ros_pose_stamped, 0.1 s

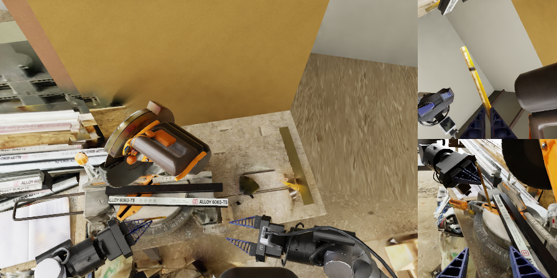R 292 0 277, 25 95 -18, 96 -22 14, 43. L 330 240 248, 54 -84 -7, 76 44 48, 8. Camera 67 56 1196, 50 0 -87, -1 -100 -1
right_pose: {position: {x: 0.2916, y: 0.0003, z: 0.2772}, orientation: {x: -0.572, y: -0.513, z: -0.532, w: 0.354}}
right_gripper: {position: 0.0428}
left_pose: {position: {x: 0.3301, y: 0.2399, z: 0.2476}, orientation: {x: 0.500, y: 0.533, z: -0.168, w: 0.662}}
left_gripper: {position: 0.0076}

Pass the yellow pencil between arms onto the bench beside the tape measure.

right_pose: {position: {x: 0.2916, y: 0.0003, z: 0.2773}, orientation: {x: -0.572, y: -0.514, z: -0.532, w: 0.354}}
right_gripper: {position: 0.0416}
left_pose: {position: {x: 0.3282, y: 0.2043, z: 0.2624}, orientation: {x: 0.422, y: 0.555, z: -0.286, w: 0.657}}
left_gripper: {position: 0.0032}
